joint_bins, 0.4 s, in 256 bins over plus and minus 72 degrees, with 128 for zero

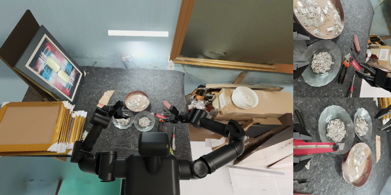R joints 87 -116 -63 -116 -68 17 15, 427 -114 88, 26 70 -66, 94 -35 0, 31. L joints -12 45 -9 -122 10 50 -69, 432 183 129, 22 -73 -64, -95 -30 1, 44. Camera -115 41 1300, 52 0 -86, 3 -100 2

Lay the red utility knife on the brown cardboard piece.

119 110 123 119 121 141 128 33 109 123 105 121 127 130 116 104
